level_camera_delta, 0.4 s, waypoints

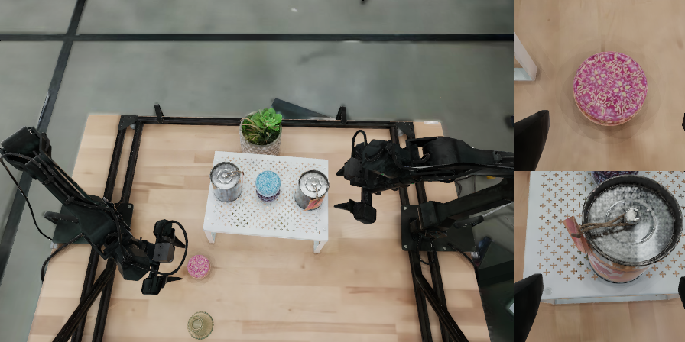R 199 771 320, -59 80 10, 14 -1 99, 79. L -204 965 188, 66 75 -5, -8 0 -100, 79. Camera 1041, 0 90 43, 100 0 0

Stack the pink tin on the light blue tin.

R563532482499489520501 L499500499500500500501
